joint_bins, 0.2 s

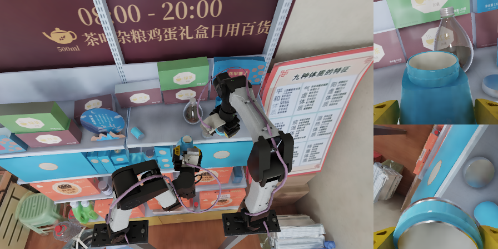R joints 12 101 99 -85 -3 -109, 321 -173 142, 4 6 -100, 86 51 6, 60. L joints -68 113 30 85 -65 12, 271 -27 84, 100 -5 2, -5 -99 -16, 58. Camera -153 -19 867, 57 -2 -82, -7 -100 -3

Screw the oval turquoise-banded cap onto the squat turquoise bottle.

139 126 138 118 126 127 51 112 129 128 127 122 129 46
